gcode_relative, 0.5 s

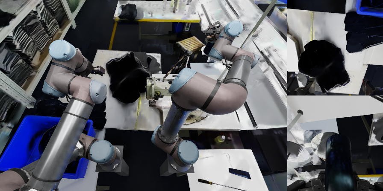R 714 -471 493, 70 -12 -70, 17 99 0, 53. L 368 291 516, 46 0 -89, -2 100 -1, 87. Camera -157 5 1097, 55 1 -83, 1 -100 0

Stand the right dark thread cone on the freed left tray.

T1 G91 G1 X-0.6 Y0.0 Z-0.3 A0.0 B0.0 C0.0 S12.5
